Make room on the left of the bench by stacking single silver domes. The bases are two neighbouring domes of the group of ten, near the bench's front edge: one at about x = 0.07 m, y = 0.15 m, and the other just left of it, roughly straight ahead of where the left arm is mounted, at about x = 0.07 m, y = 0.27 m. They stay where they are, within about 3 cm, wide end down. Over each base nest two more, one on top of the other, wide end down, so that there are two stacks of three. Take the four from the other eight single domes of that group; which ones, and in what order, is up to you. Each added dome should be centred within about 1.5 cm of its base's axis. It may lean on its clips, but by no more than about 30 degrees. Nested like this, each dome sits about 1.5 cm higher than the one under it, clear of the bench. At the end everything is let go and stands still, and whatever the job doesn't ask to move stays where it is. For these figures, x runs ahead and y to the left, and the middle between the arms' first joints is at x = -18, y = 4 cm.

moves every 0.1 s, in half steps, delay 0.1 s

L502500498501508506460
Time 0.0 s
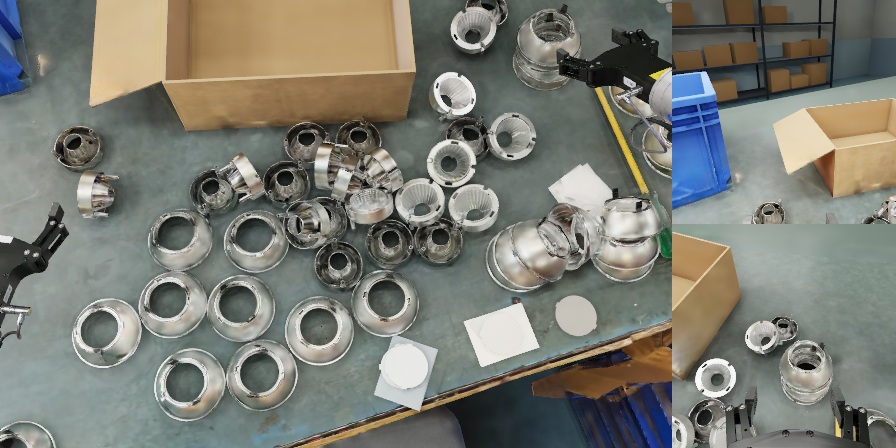C572 R578676364470558575592498539070e626668247 L414670310510525596599503489070e437698189

L504500499502514512460
L505506497501522518469
L509506495503528523488
L509508493502528525500
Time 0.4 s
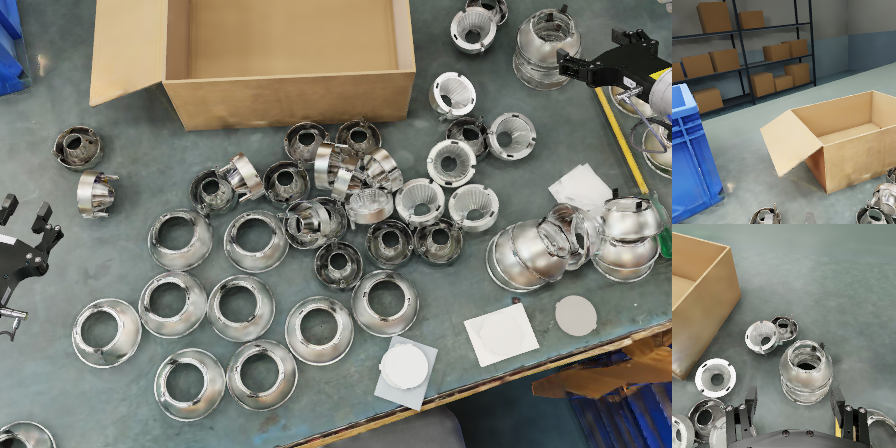C572 R578676364470558575592498539070e626668247 L416669309520524595596514476030e432696187

L513510492502528525500
L518510491503530523500
L522512489503530523500
L524514487502528525500
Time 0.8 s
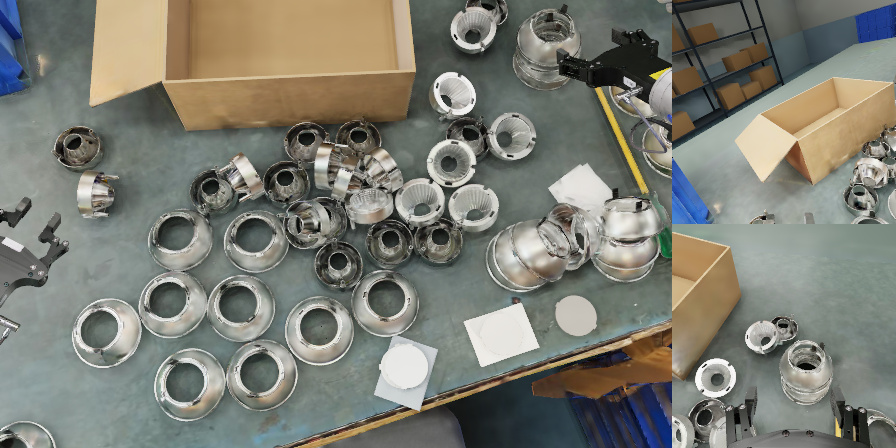C572 R578676364470558575592498539070e626668247 L420671308536526590585531457028e423691184

L526516488502528525500
L528514488502530525500e451462487
L528514488504530525500e446454486
L526518486502530525500
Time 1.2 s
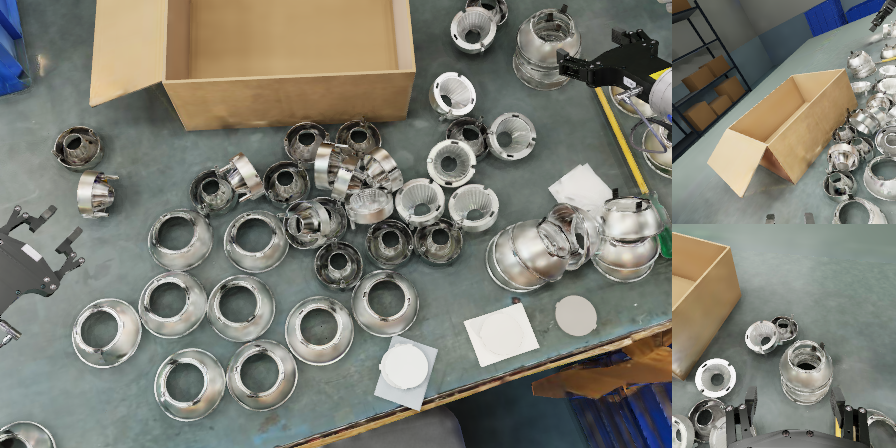C572 R578676364470558575592498539070e626668247 L426673305549531581567546442028e415686183

L526520486502530525500
L526516488502530525500
L526514490503528523500e450444498
L526514490505528523500e444434498
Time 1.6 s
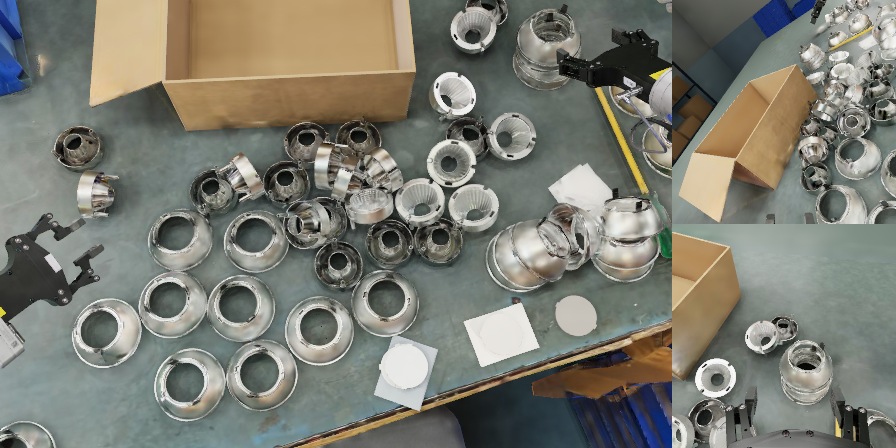C572 R578676364470558575592498539070e626668247 L432676302560538571545557431028e408679183

L524524485502530527500
L526522486502530525500
L524516487504530525500e461442516
L524516489504530525500e457432516
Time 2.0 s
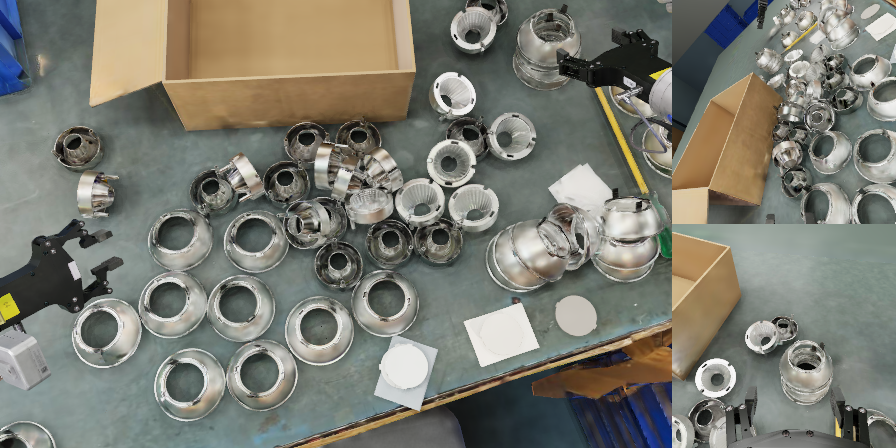C572 R578676364470558575592498539070e626668247 L438679300567547558518565427028e400669185

L520522487502530527500
L522522489504528525500
L522518491504528525500e479458529
L522518491504530525500e479458533
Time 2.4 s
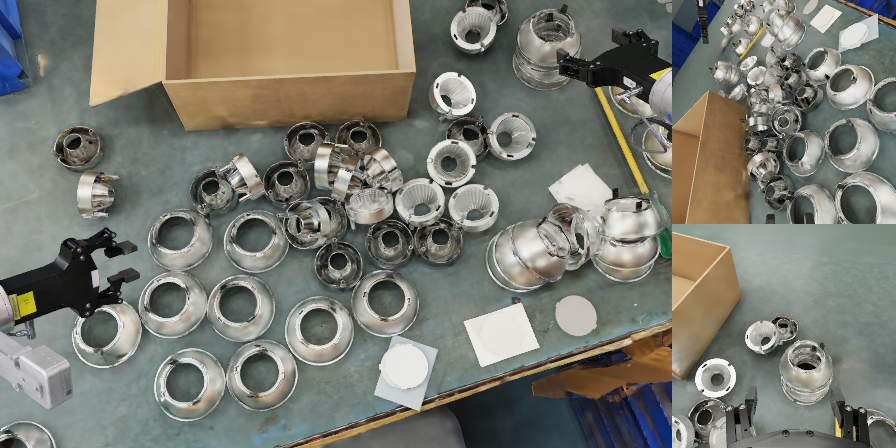C572 R578676364470558575592498539070e626668247 L443684297568557545491568427028e394660190

L515520492504530525500
L517520493505530523500
L519516497505530523500e498494540
L516514498507530523500e496488540
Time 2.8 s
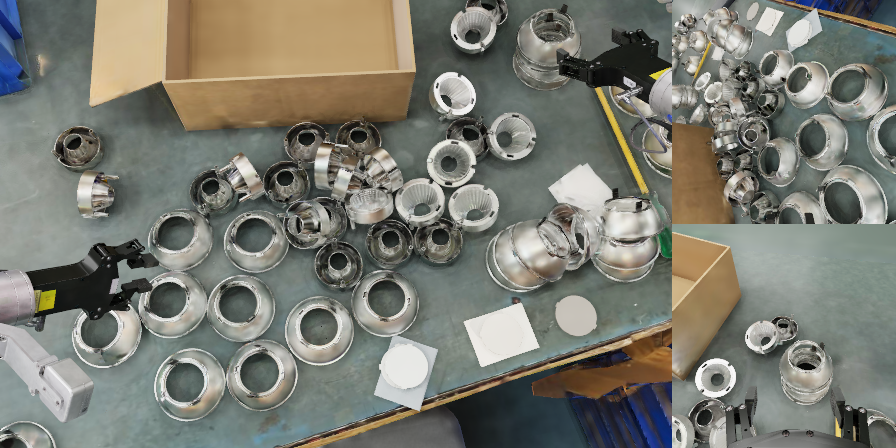C572 R578676364470558575592498539070e626668247 L447689294566568532463566434028e392657197

L510514498506530525500
L512512498505530523500
L512512500505528521500e502494541
L508506501504516513500e495478521
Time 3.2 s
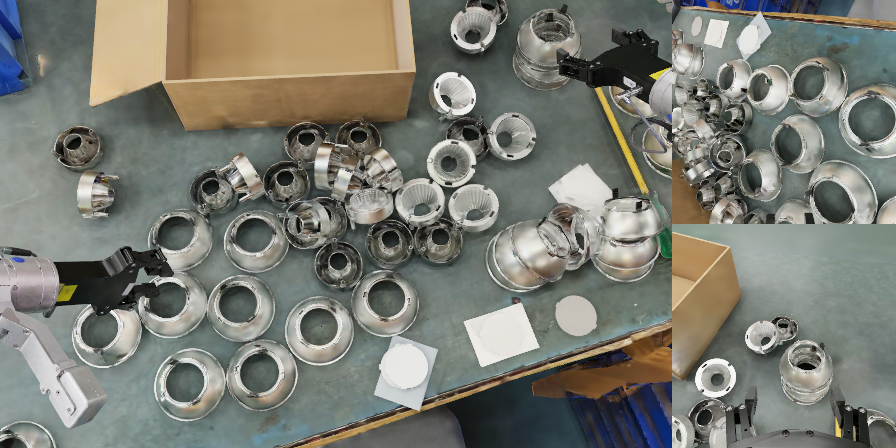C572 R578676364470558575592498539070e626668247 L449693293558578520439559447028e392657205

L502504500504516515500
L502508498503524519500
L508504501504518513500
L502504502504518517500
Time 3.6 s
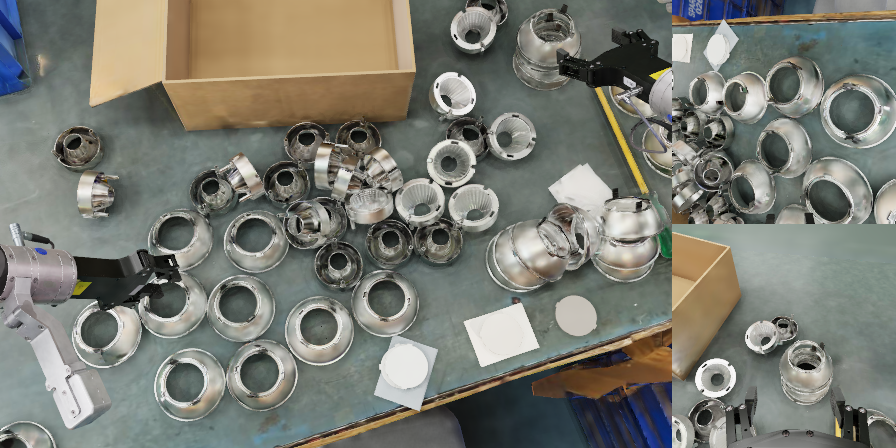C572 R578676364470558575592498539070e626668247 L450695293552584515427553457028e392653210

L502508498505526521500e495458534
L500506500504530525500
L498502502504530525500
L501500504505526521500
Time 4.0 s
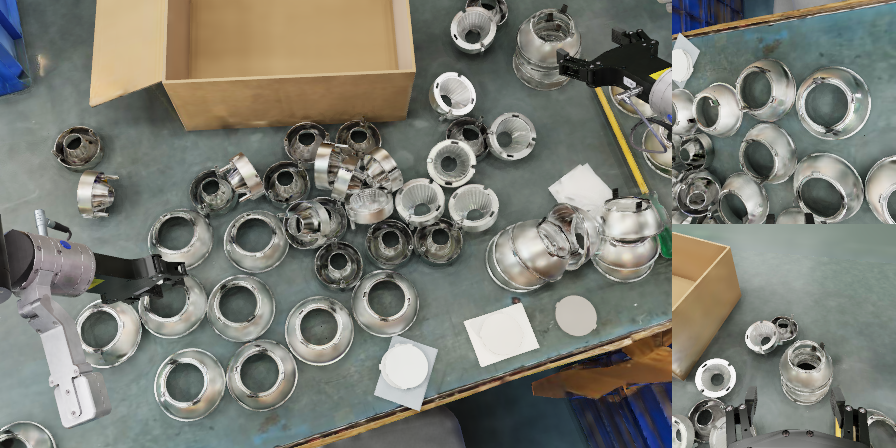C572 R578676364470558575592498539070e626668247 L450697292541591508413542473028e391647216

L499498504504520517500
L500498502503512509500
hold
hold
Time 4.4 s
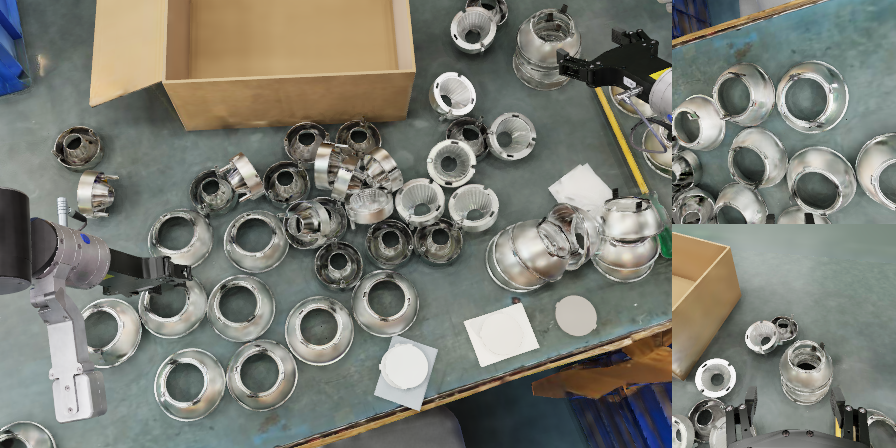C572 R578676364470558575592498539070e626668247 L450697292533594506407534485028e392642220

hold
L504518499
L509534497
L515550494
L517556496e501502504
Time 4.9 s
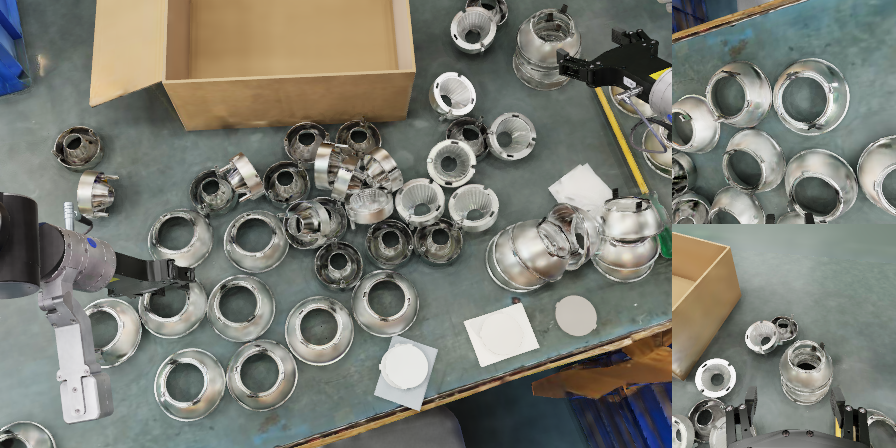C572 R578676364470558575592498539070e626668247 L451701292533594506407533485028e392643220

L515550496e501494506
L507540497
L504524501
L504518499
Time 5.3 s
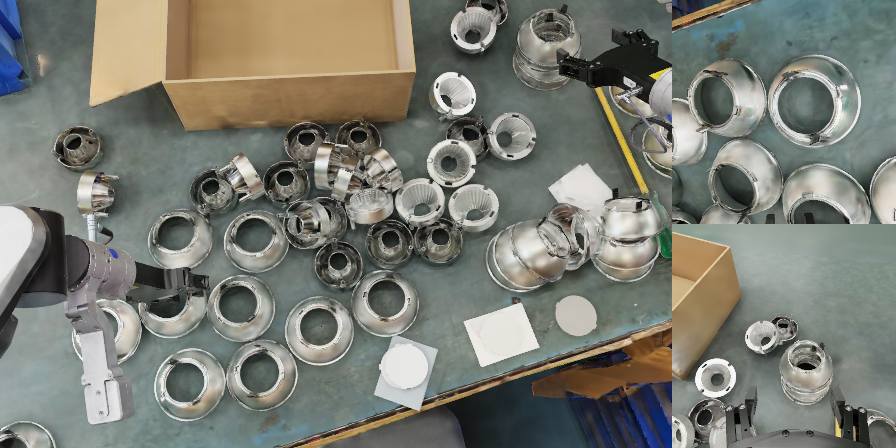C572 R578676364470558575592498539070e626668247 L453710292533594506407534485028e392644221

L502510500500498500472
L502506498500498500472e500490502
L502504498498500500483e500490502
L500502498498500500490
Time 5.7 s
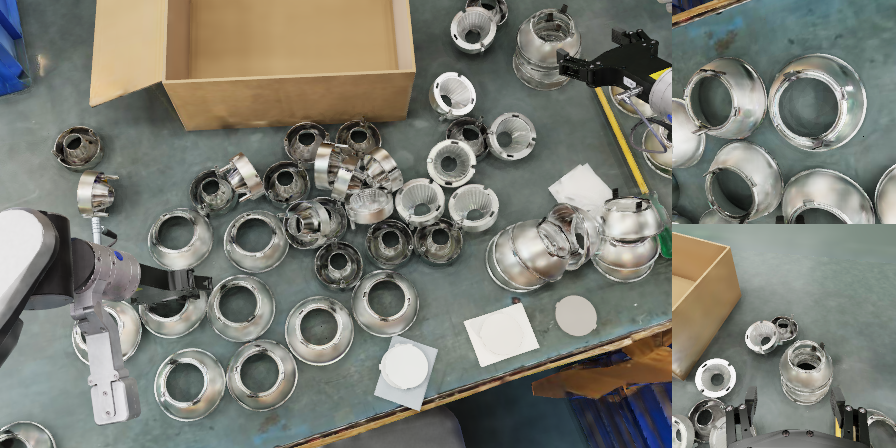C572 R578676364470558575592498539070e626668247 L454712292533594506407534485011e392644221

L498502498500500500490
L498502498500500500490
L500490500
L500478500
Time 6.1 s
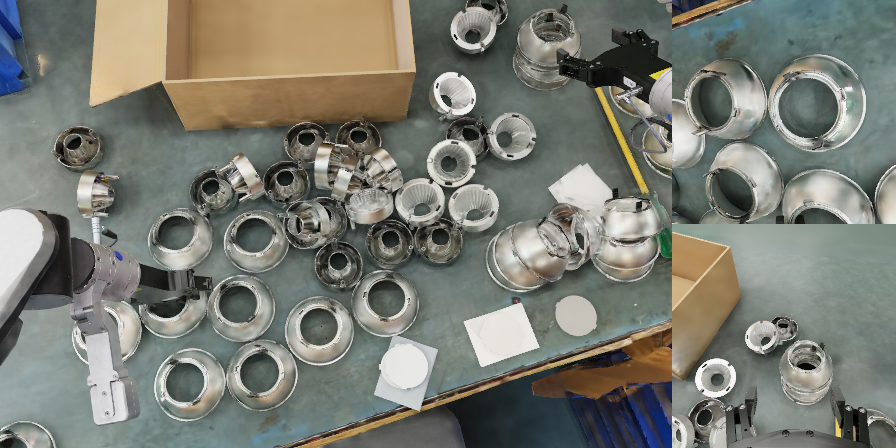C572 R578676364470558575592498539070e626668247 L454712292534594506407534485010e392643221

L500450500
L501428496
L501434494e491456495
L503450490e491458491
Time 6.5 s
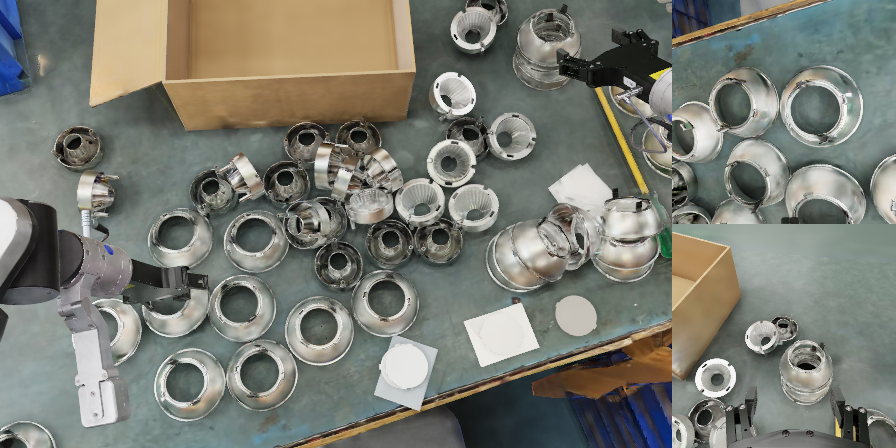C572 R578676364470558575592498539070e626668247 L454702291534594505407534484000e392640221

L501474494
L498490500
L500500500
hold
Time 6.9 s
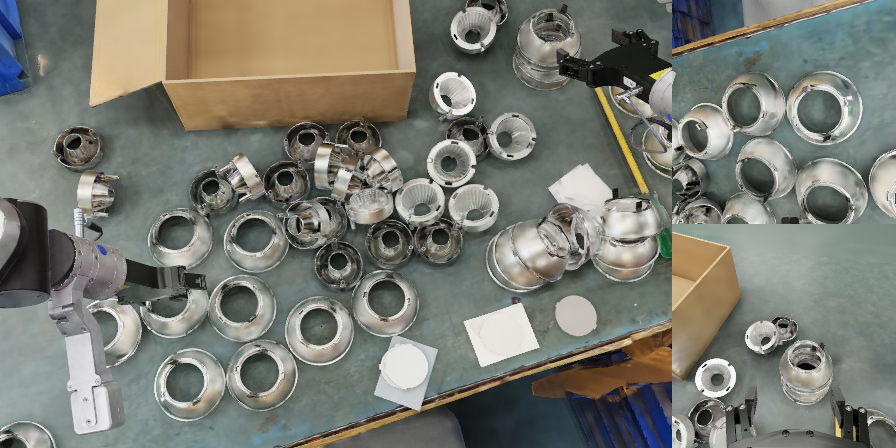C572 R578676364470558575592498539070e626668247 L454698290533594506407534484000e391635220

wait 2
L500504500500508500528
L498508500500516500528
L496514501500522500522
L496516501500522500506
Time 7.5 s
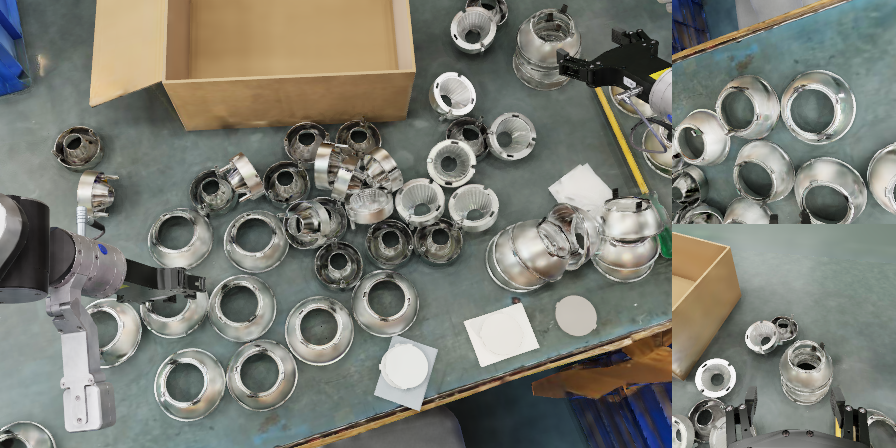C572 R578676364470558575592498539070e626668247 L454699289534594503406534492024e391635221

L498516502498518500500e506486517
L500510502498512500500e502480512
L493506503500514500500
L496508501502522500500
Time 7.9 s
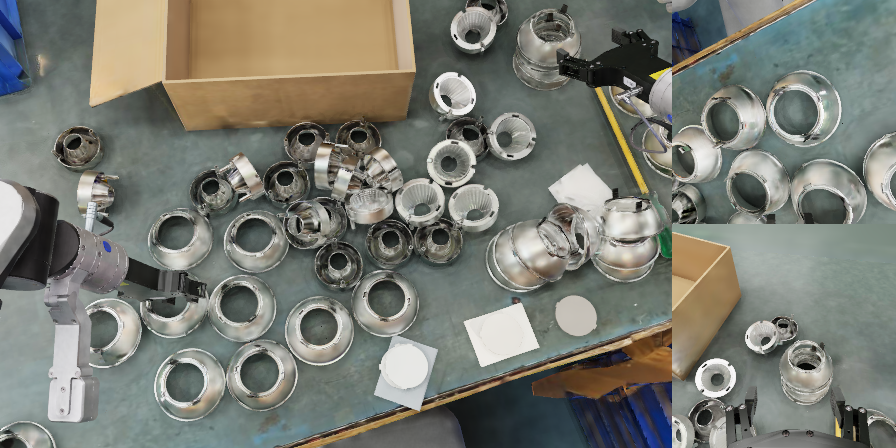C572 R578676364470558575592498539070e626668247 L453702289534594498406534504027e392634224

L498510502500520500500
L500508502500518500500
L496504501500520500500
L490496502502512502500e513426518
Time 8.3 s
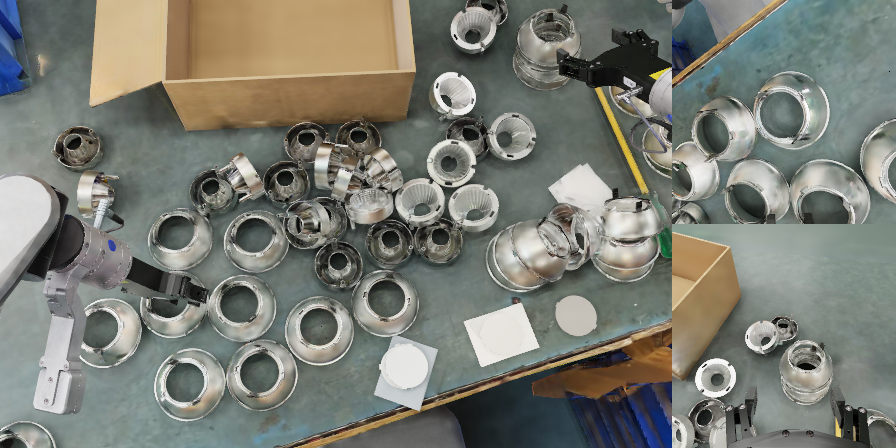C572 R578676364470558575592498539070e626668247 L454704289535593494408536517027e393629228

L489494504e507468507
L495498503
hold
hold
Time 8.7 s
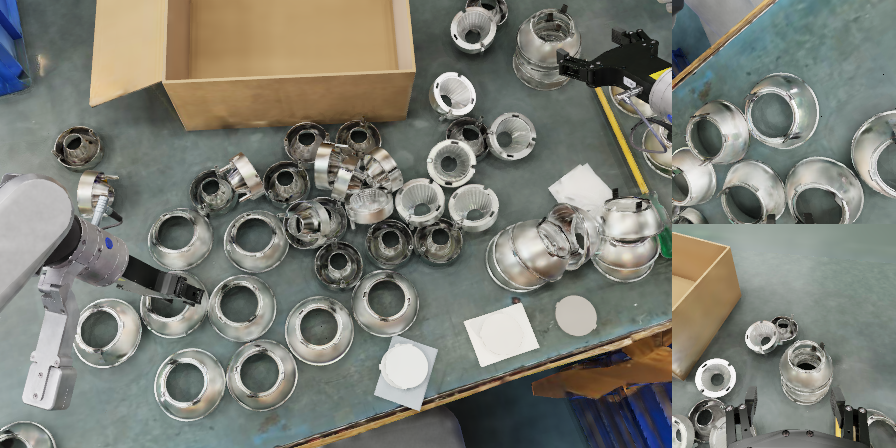C572 R578676364470558575592498539070e626668247 L452704289533594493408534520027e395621229

L504510501
L506522501
L507530497
L507532497
L506528499e508494513
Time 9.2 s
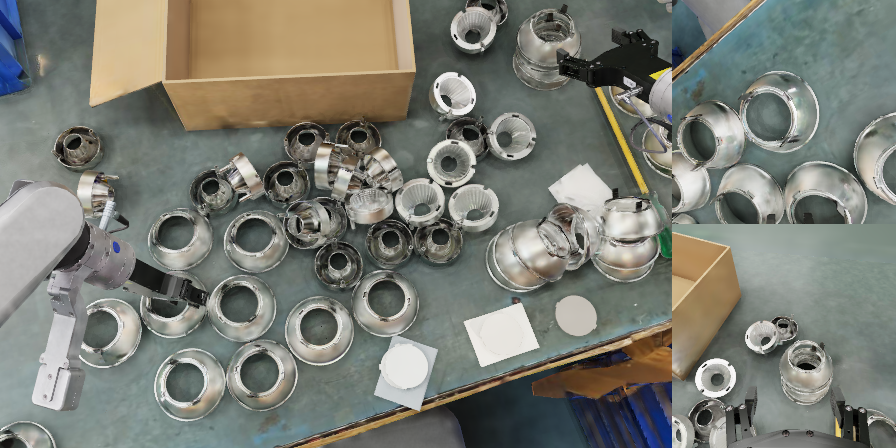C572 R578676364470558575592498539070e626668247 L453708289533594493408534521027e395623230

L506522499e508488513
L500512500
L500508500
L500504500500500500473
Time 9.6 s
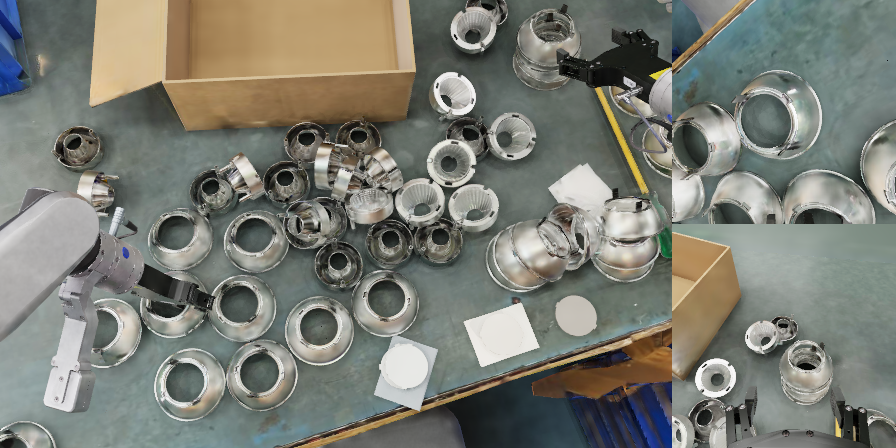C572 R578676364470558575592498539070e626668247 L454712289534594493408534520027e396622232

L500504500500500500473e505492507
L500502502500500500483e505492507
L498500502500502502491
L498500502500500502491
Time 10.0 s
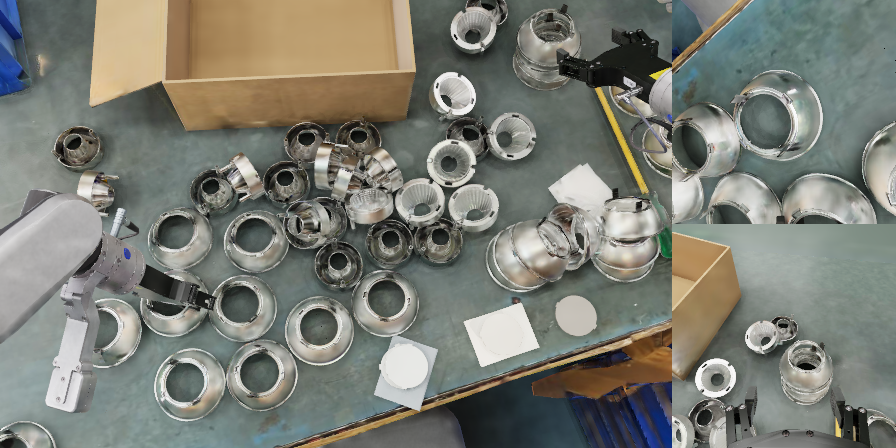C572 R578676364470558575592498539070e626668247 L454712289534594493408534521009e396621232

L500498502500500500491
L500486502
L500476500
L500450498
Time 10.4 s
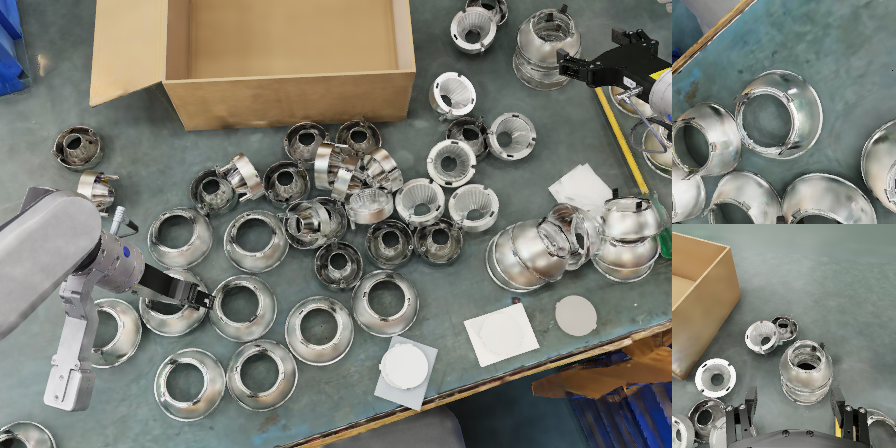C572 R578676364470558575592498539070e626668247 L454711289534594493408534521009e396620232

L499432494
L499438494
L500454488e502456484
L501478490e503470490
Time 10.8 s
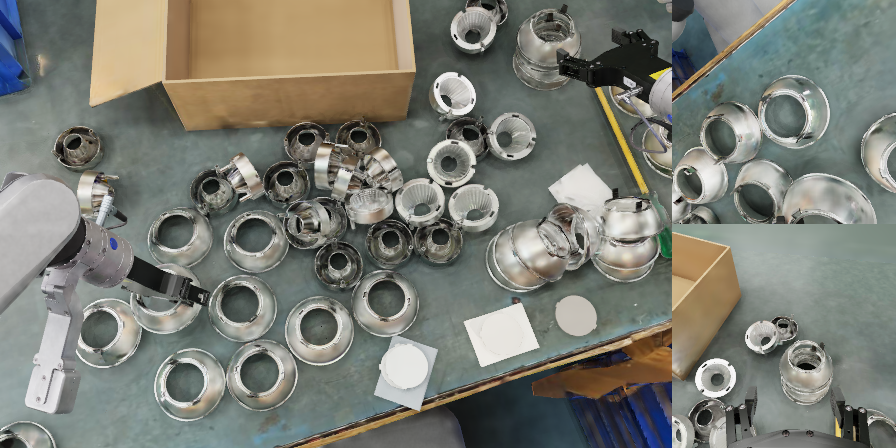C572 R578676364470558575592498539070e626668247 L455700288534594493408535521009e396615230

L500492498
hold
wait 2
L501500492500492500491
L504498484500484500491
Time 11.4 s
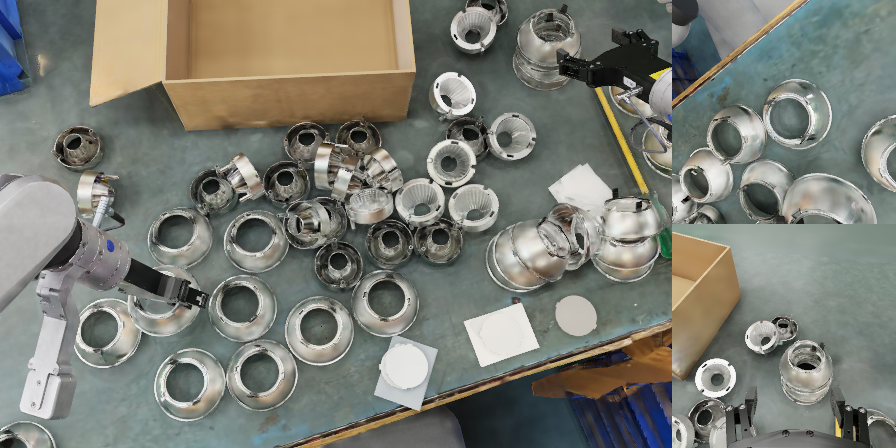C572 R578676364470558575592498539070e626668247 L455698287534594493408534520009e396611228

L507496467500474502491
L511494453500470502491
L513494439500470500491
L518496432500468498491e464544420
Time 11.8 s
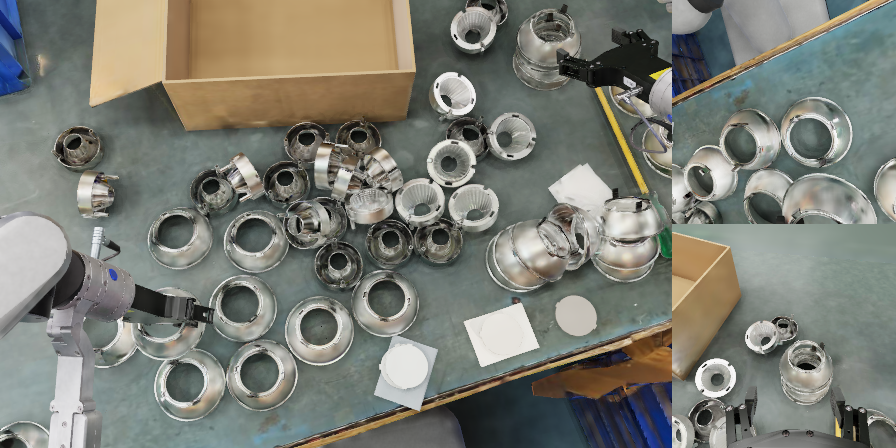C572 R578676364470558575592498539070e626668247 L457697280534594499406534502009e394610220

L520502434500474498491e467562426
L521508442500482498491
L515508456500488498491
L508516473
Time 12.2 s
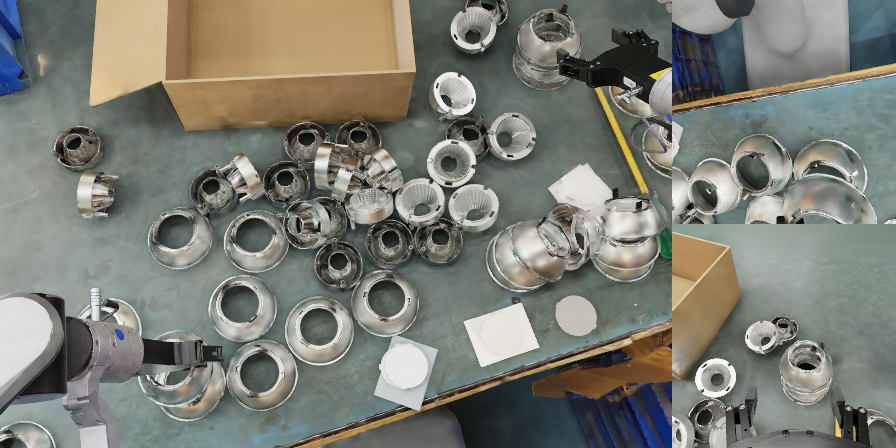C572 R578676364470558575592498539070e626668247 L461698268533594505407534486009e389617208

L504524488
L503526492e498522502
L501522494e498522502
L501518494
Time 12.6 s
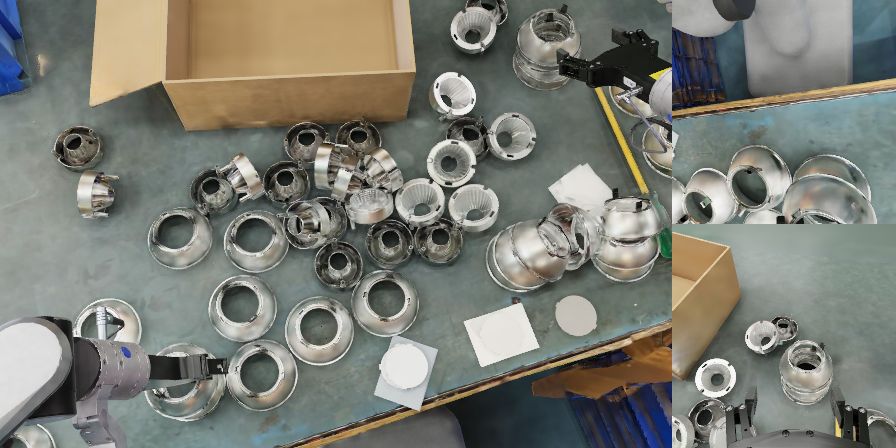C572 R578676364470558575592498539070e626668247 L461702265533594506407534485009e388620206

L503512496
L502510498
L500512498
L500514498
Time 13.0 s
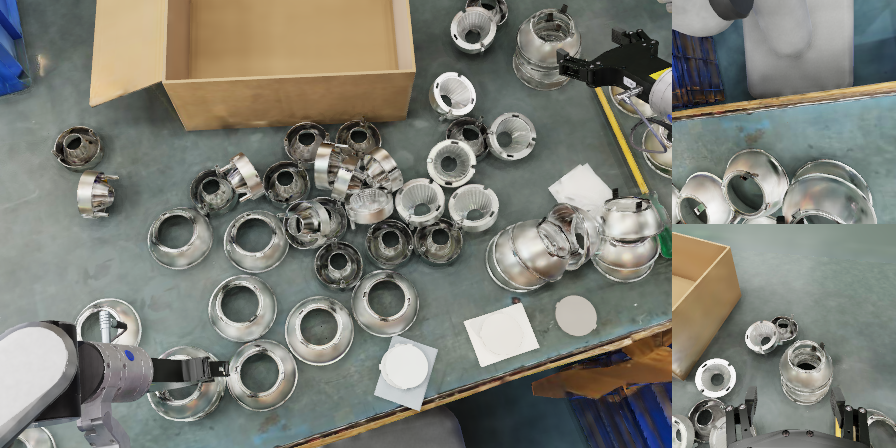C572 R578676364470558575592498539070e626668247 L461705265534594506407534485009e388622206

L500512500
L500508500498500500519
L500506500498500500519
L500504498500500500516
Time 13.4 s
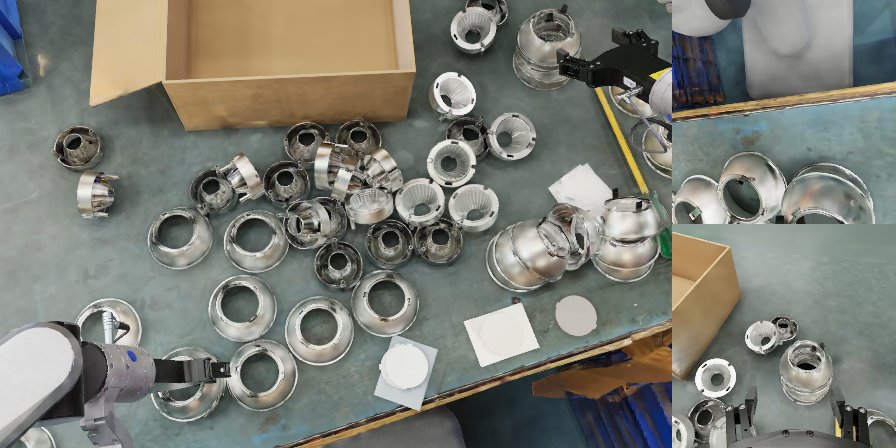C572 R578676364470558575592498539070e626668247 L461707265534594506407534485017e388622207

L500502498500500500505e498510498
hold
hold
hold
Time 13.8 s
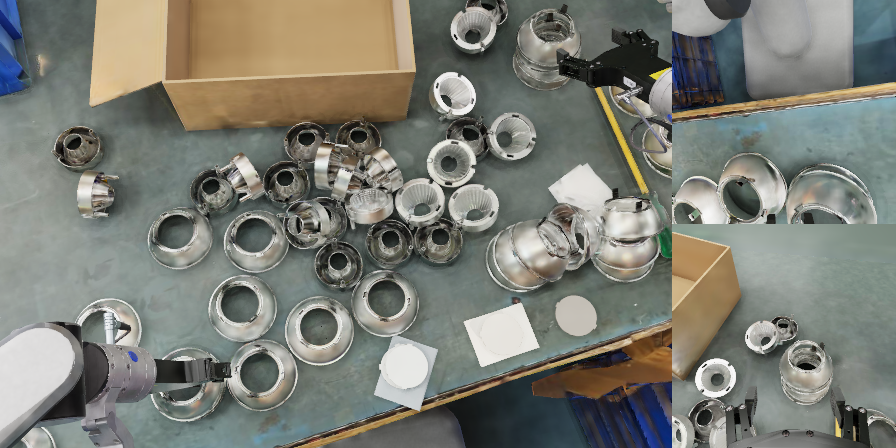C572 R578676364470558575592498539070e626668247 L462707265534594506407534485027e388623207

hold
hold
L498476500
L494452499
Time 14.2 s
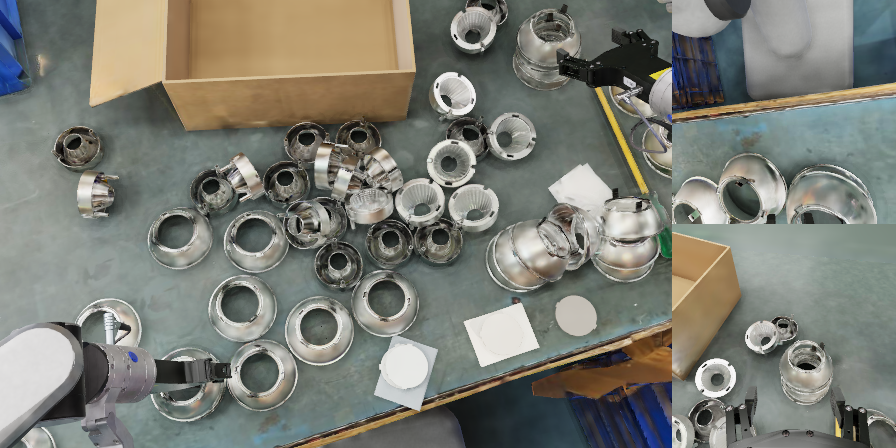C572 R578676364470558575592498539070e626668247 L461706264534594505407534485027e388623206

L473450518
L451460531
L453472531
L452488533
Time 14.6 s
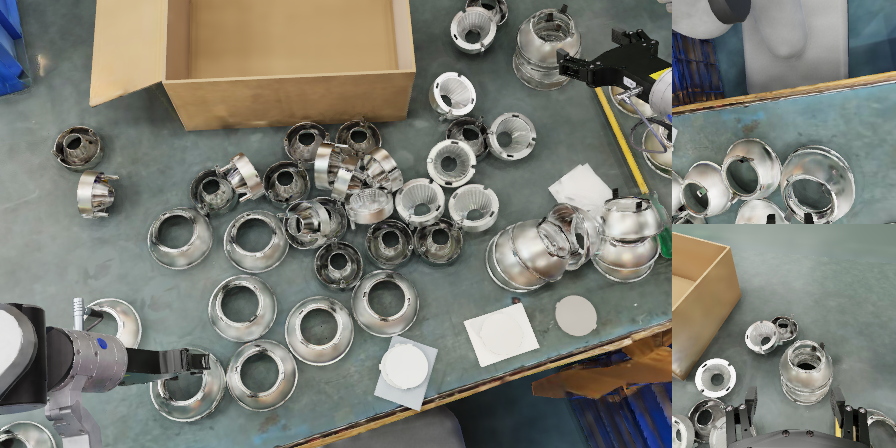C572 R578676364470558575592498539070e626668247 L456698267534594505407534485027e387622203

L442498536
L442502538
L444508536
L449514531
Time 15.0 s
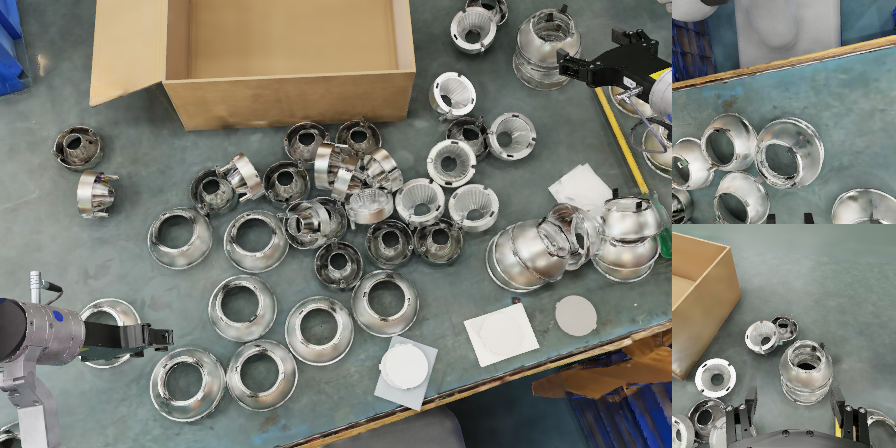C572 R578676364470558575592498539070e626668247 L445697274534594506407534485027e387622203

L454514525
L464510521
L473512516
L480514513
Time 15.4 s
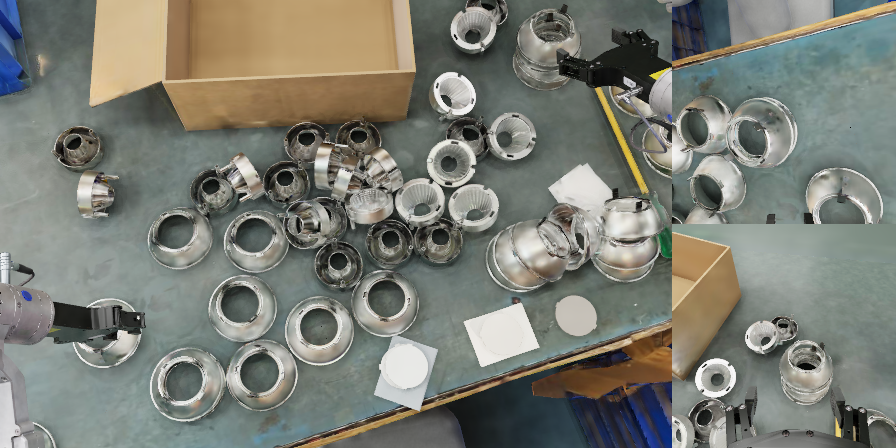C572 R578676364470558575592498539070e626668247 L436700279534594506407534485027e388622204

L484514510
L487510508
L489508506
L491508505
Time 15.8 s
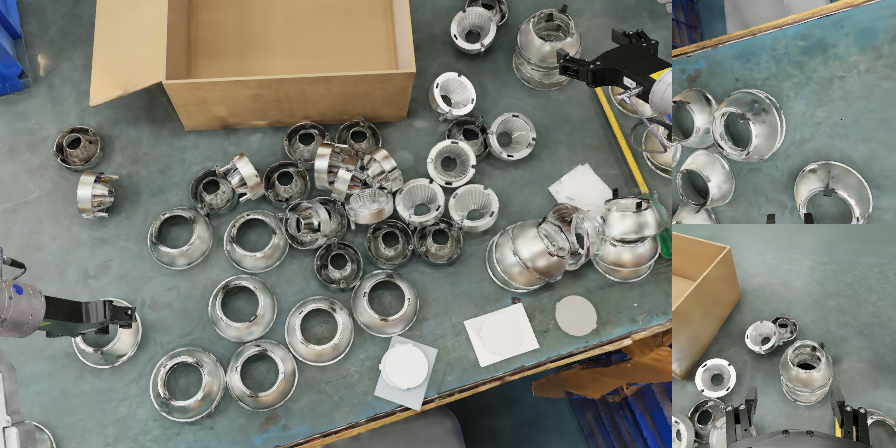C572 R578676364470558575592498539070e626668247 L433702281534594506407534485027e388623206

L491508505
L491506505
L493506505
L497504504
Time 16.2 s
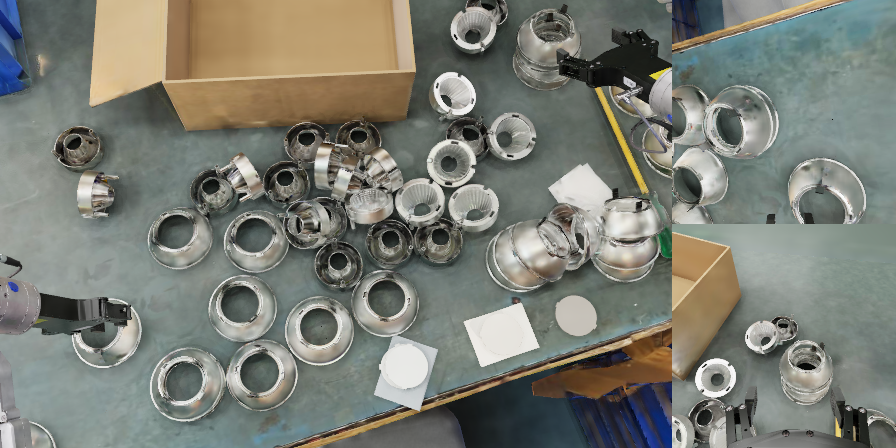C572 R578676364470558575592498539070e626668247 L431703282534594506407534485027e388623206

hold
hold
hold
L502514502
L504530503
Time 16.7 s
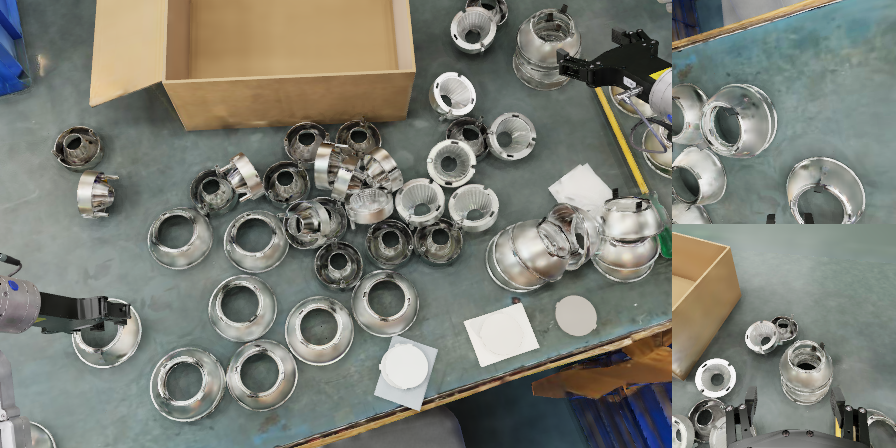C572 R578676364470558575592498539070e626668247 L431704282534594506407534485027e388623207

L506538499
L506538499
L506528499
L504518499
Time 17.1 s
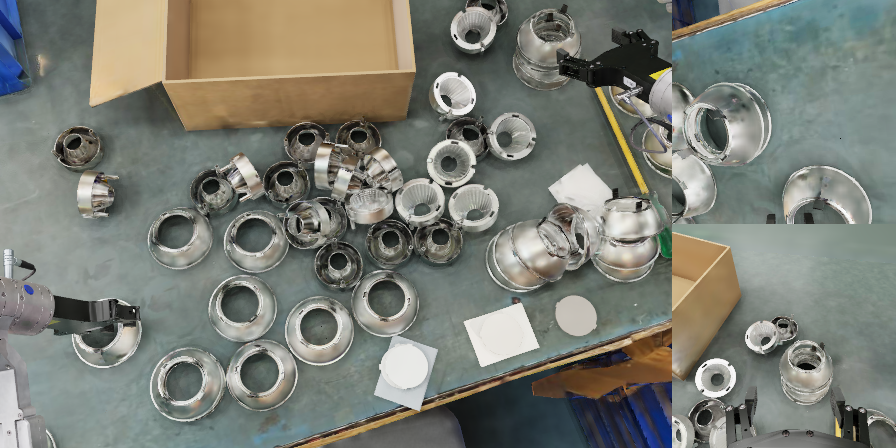C572 R578676364470558575592498539070e626668247 L432711283534594506407534485027e388624209

L502508500500500500472
L498504500500500502472
L500500500500500500483
L500500500500500500491
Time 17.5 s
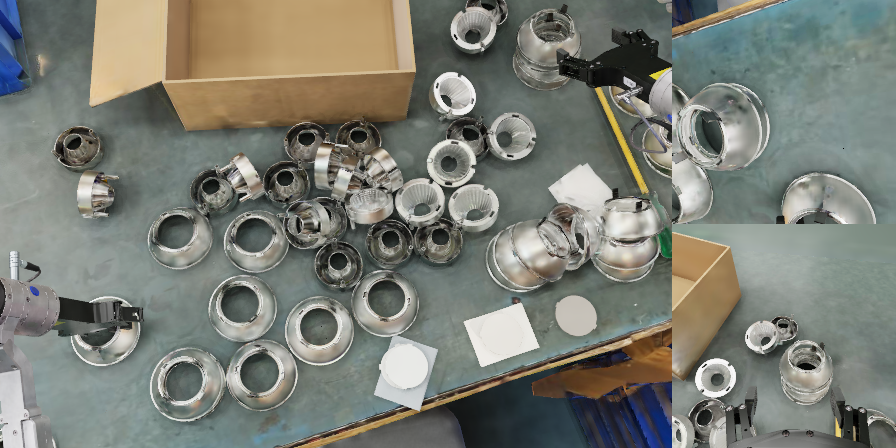C572 R578676364470558575592498539070e626668247 L432712283534594506407534485009e388625210

L500500500500500500491
L498500500500500500491
L498486500
L500472500
L502438502
